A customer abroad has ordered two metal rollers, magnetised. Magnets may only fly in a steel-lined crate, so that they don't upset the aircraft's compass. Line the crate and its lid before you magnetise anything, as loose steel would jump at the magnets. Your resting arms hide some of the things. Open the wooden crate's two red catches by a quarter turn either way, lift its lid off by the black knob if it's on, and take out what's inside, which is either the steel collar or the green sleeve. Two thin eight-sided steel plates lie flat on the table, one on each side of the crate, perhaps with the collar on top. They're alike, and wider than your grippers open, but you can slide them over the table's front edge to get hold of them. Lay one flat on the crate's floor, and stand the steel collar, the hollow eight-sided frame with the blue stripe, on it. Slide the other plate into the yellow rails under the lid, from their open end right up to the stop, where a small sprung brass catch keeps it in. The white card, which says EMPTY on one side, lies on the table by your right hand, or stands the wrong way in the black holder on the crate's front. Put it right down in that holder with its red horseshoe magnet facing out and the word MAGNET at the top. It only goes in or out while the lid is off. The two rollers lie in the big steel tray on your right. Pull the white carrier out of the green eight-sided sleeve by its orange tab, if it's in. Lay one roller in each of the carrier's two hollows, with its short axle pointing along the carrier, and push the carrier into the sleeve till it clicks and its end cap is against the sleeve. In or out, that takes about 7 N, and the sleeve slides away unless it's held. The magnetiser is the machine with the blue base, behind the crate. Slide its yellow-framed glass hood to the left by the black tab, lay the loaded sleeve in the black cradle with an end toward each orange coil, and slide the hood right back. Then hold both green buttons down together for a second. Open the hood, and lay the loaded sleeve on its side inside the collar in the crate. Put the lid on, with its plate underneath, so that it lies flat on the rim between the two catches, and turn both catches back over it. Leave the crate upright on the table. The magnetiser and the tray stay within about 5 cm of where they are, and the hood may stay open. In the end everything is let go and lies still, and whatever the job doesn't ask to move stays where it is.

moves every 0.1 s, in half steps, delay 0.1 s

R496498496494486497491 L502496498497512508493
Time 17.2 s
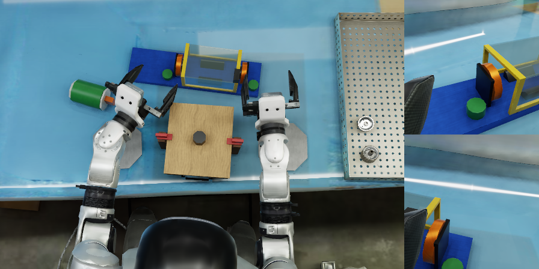C576 R534709337496507600599487505085e537710245 L479712337553511584585498447085e448709252

R491496491485472492491 L504492496494524517493
R489492489479464490488 L505488493490532523489
R485488490479462490491 L507486491488534523492
R485492488479462490487 L507488491488534523489
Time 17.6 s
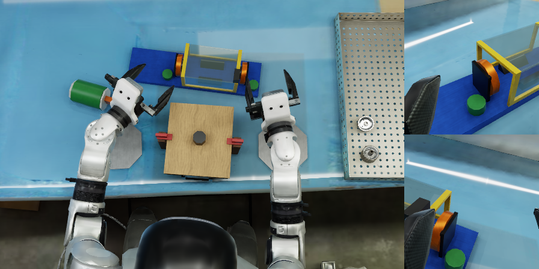C576 R533708336478518596595482526069e544708246 L479710336564522574575506434072e443705257

R486494485479462490491 L507490491488534523492
R488494483477462492488 L503492490488532521488
R490492481477462492491 L499494488486532524492
R491494475477464492487 L499492486486532524489
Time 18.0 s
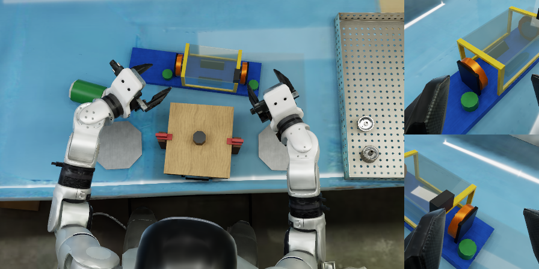C576 R530706333457532584584481551053e552703250 L481708334574536557557512419057e438698263

R493498469477464490491 L496492482486532524492
R492496463477464490500 L494492477488530523492
R495492456477464490500 L489490473488530523495
R495492448477464492500 L488488467488530523500
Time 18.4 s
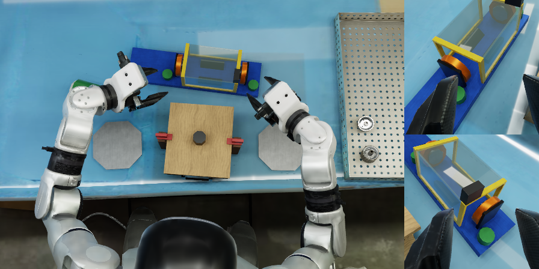C576 R528706327443544569570483569045e557697252 L481707330578549540539512409047e435692268

R496490444479464492500 L488488465491530525500
R494488438479464492500 L488488459491530525500
R493484436481464490500 L487484455491530525500
R493484432481466490500 L487482451490530523500
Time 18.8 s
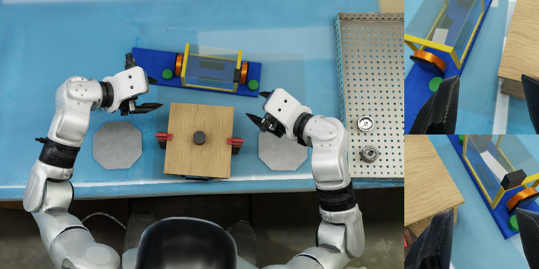C576 R526705316432556547551490586045e563691252 L480705322575563520517510402046e433685270

R493482434481466492500 L487482451492530523500
R498486458487478495500 L489486469495518515500
R500486466490482497500 L489484475497516512500e484464502
R501486468489484495500 L489484475497516512500e484460502
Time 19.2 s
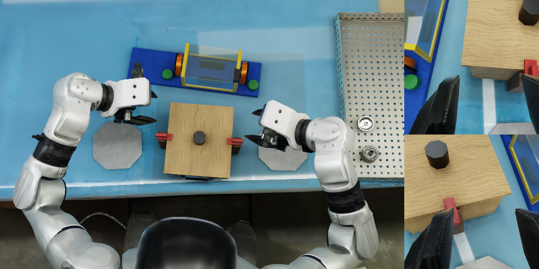C576 R524704306428564526532498595045e566686252 L478704314568573504499506400046e430681271

R503484468491482495500 L493482473495516511500
R504486477494488497500e516468496 L498488480497512506500
R505488489e515472494 L494486485497508506500
R504488500 L493484489499508506500e490470499
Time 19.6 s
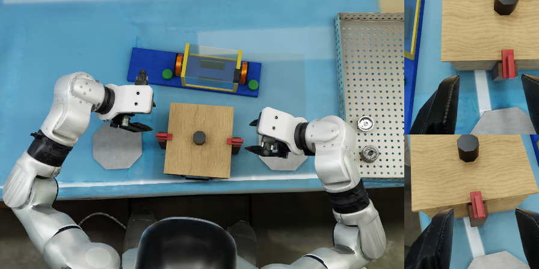C576 R523703300428568514521502598045e567683252 L477703309562578494488502401046e429676271

R503490506 L493482491499508506500e490466499
R507488509 L495486488498508504500
R509488509502504502500 L497488488498506502500
R509488509502506502500e508484497 L495486490500506504500
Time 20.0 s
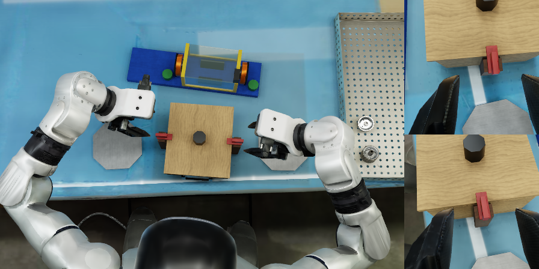C576 R523703299428568512520503598045e568681252 L476703306557581488481499402046e428672272

R509488509502506502500e510482495 L496482496
R504494504 L496484504e494476499
L495486509e494478499
L497488508
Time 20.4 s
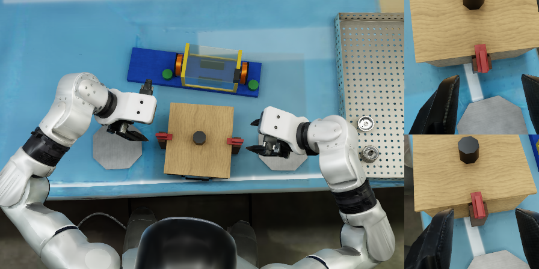C576 R524702300427567514522503598045e569679251 L476702304554583485477498403046e427670271

L499490510502496496500
L497488512504496496500
L497488510
L499490506
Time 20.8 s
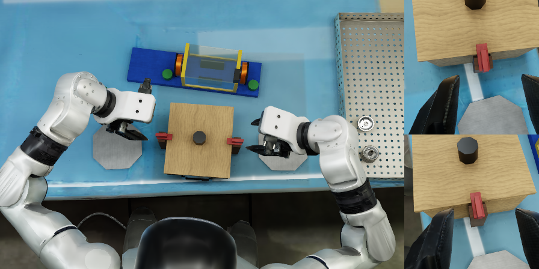C576 R524702300427567515522503597045e569679251 L475702304555582486478498402046e427669271

L500494504
L500496502
hold
hold
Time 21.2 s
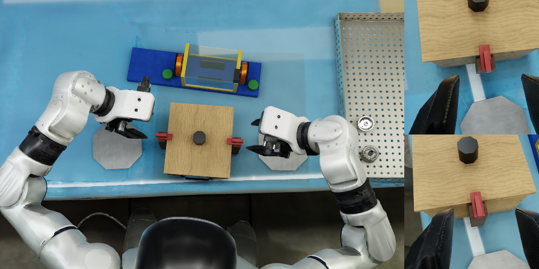C576 R524702300427567515522503597045e569680251 L475701305556582487479499402046e427669271

hold
R492518501500500500492 L506518499500500500493
R486534501500498500492 L514536497500500500493
R482546502500498500489 L517550494500502500489
R482546504500500500493 L517550492500504500492
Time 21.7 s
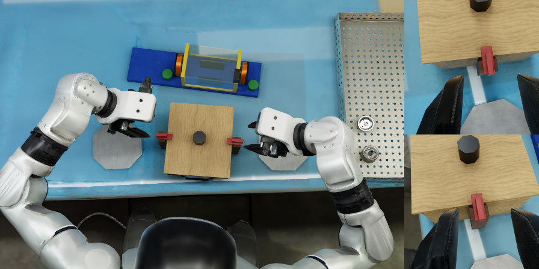C576 R522705300427567514522503598036e569681251 L477704305557581487479499402037e427670271

R488536501 L514538495
R490528501500500500492 L512532495500502500492e502502502
R490526501500500498492 L510528495498502500492e502500502
R490524499 L509528493
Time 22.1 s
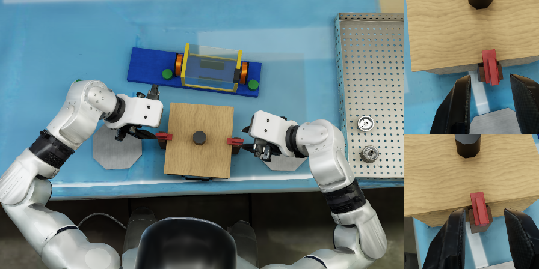C576 R520710301427567515522503598026e568684251 L479710304557581487478500402027e428673271

R492522499 L510522495
R492520499 L510520495
R494514499 L504518496
R496512498 L504514496
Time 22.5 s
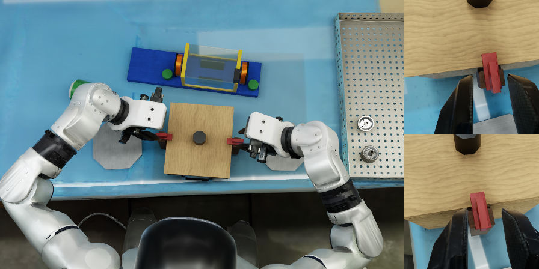C576 R519713301427567515522503597024e567685251 L480712304558581486478500403024e428673272

R496508498500498500481 L502510496500500500482
R496506496498498500481 L502510496500500500482
R498504496498498500493 L501508494500502500493
R498504498 L500506498
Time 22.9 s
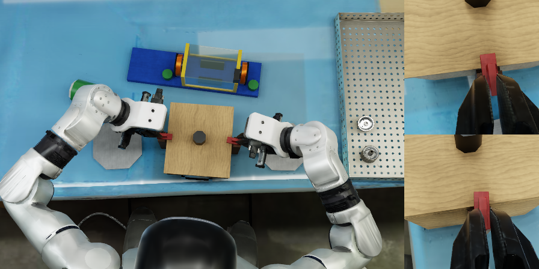C576 R519714301427567515522502598006e566686251 L480713303558580486478499403007e428673272

R498504498 L502506498
R498504498 L502506498
R498504498500502500506 L502504498500502502500
R498504498 L502504496
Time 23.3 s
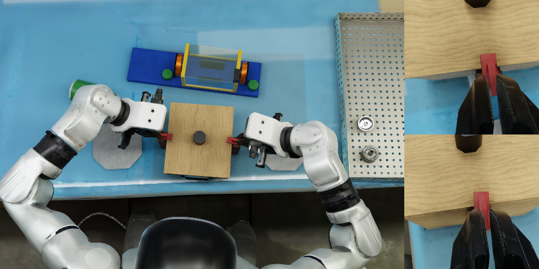C576 R519714301427567514521503598006e567686251 L480713303558580486477500403007e428673272

R498504498500516502500 L502504496505516506500
R498504498500526502500 L502504496509526509500
R498504500502536502500 L499506494513536511500
R498504500502540502500 L499506494515538512500
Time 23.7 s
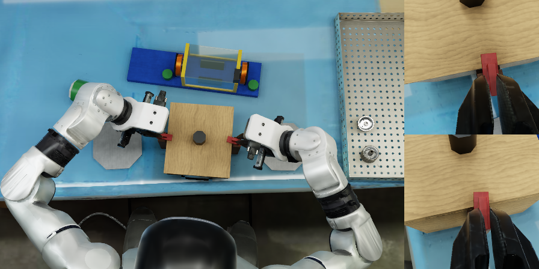C576 R519714301429566522531501595006e567687249 L480713303554583484468503405007e429673273

R498504502502542502500 L499506494515540512500
R498502502500542502500 L499506494516540514500e514482515
R498502500500540502500 L499506494515540512506e514480515
R500502500502540502500 L497508494515540512500
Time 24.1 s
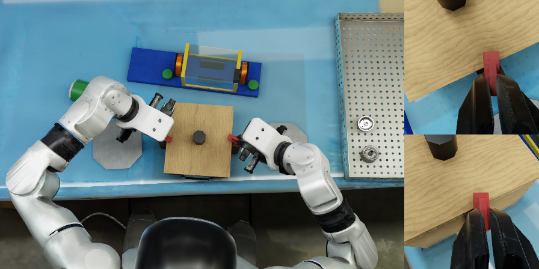C576 R518714302436565540553500585006e566692246 L480714303544588482447509416006e431672275

R500502498502540502500 L497508494515538512500
R500502498502538502500 L497506494516540514500
R502502496502538502500 L497506494514540515500
R502502496502538502500 L497506494514540515500
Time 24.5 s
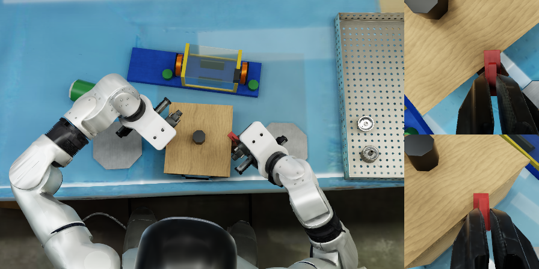C576 R518714302447564556573500569006e560699244 L480714303534593483428513431006e433669277

R502502496502538500500 L498506496516540514500e515478512
R502502496502536500500e476516499 L498508496516540514500e513474511
R499502494500536500500 L495510494514538515500
R499502494500536502500 L496508496513536513500
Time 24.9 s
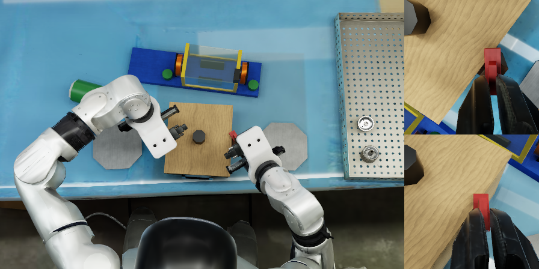C576 R518714302464562570588498547006e551705244 L479714303521597486412513455006e436666279

R497502494500538504500 L496508496516538514500
R498502496502538504500 L496508496516540514500
R500502496502536502500e477514488 L496508498516540514500e513480509
R500500496502536500500e489508487 L496508498516538514500e515476506
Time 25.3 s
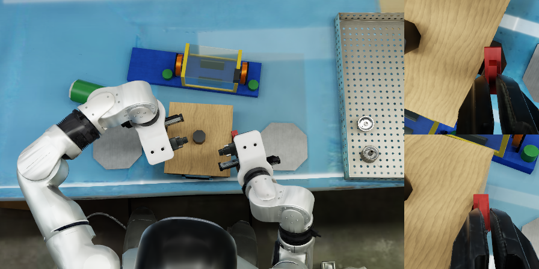C576 R518714303479560577596500527006e544709244 L479714303513599492404511475006e438665280

R498500496502536500500 L494510497514538515500
R495500494502538502500 L494508497514538515500
R498500496504538502500 L494508499516538516500
R500500496504538502500e465510490 L494508499516538516500
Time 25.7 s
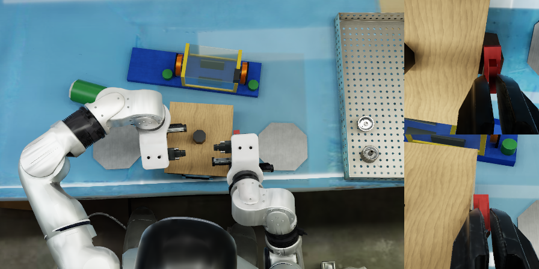C576 R519714303499559581600501501006e540710242 L479714303504600501400504501006e440661281

R498500496502524500500e483504494 L494506499511524511500
R496500496502510500500 L496506498505512506500e504490502
R498500496 L496506498e504492502
R496500496 L496506498
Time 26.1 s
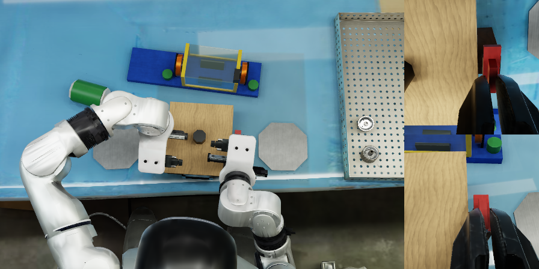C576 R519714303507558581600501490006e536711241 L479714304501600506401500512006e440660281

R496500496 L496506498
R496500496 L496506498
R496500496 L496506498
R496500496 L496506498
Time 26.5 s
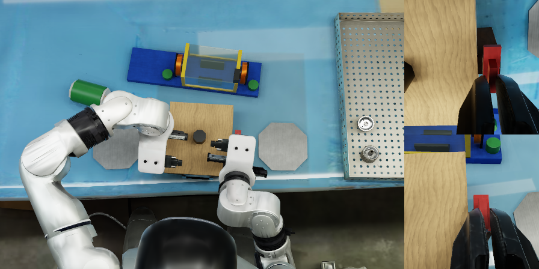C576 R519714303508558581599501490006e536711241 L479714304501600506401500513006e441660281

R496500496 L496506498
L496506498
L496506498
L494506499
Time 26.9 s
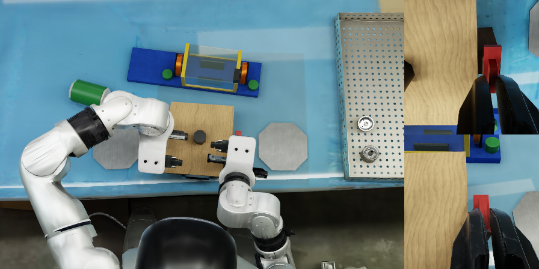C576 R519714303508558581599500489006e536711241 L479714304501600506401501513006e441660281

L494506499
R498500500500500500519 L494506499498498504520
R498500500500500500519 L494506499498498504520
R500500500500500500511 L498502500498498502511
hold
